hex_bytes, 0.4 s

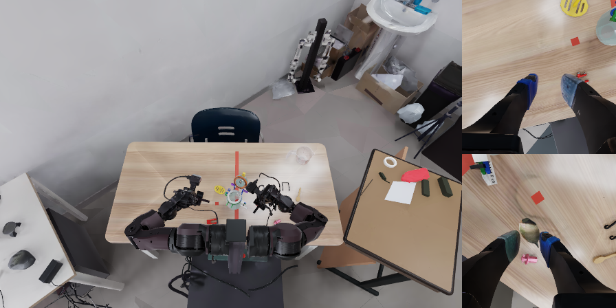R 151 1224 458, -8 98 18, 61 -9 79, 20. L -162 1153 460, 12 91 40, 96 0 -29, 25. Camera 1337, 0 86 51, 100 0 0

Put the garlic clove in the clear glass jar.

A4466B74E7B18C384AD9D800800800800800800BC0
